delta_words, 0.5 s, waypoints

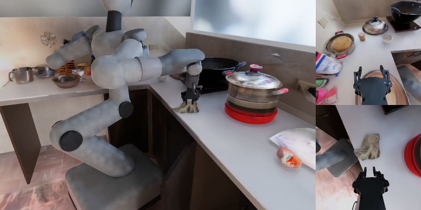R 162 408 926, 5 87 49, 100 -4 -3, 25. L -318 309 1616, 76 60 27, 32 2 -95, 70. Camera 501, 0 42 91, 100 0 0

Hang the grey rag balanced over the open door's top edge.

R right 11 down 4 away 66 tipnear 1 ccw 14 tipright 1 open 5
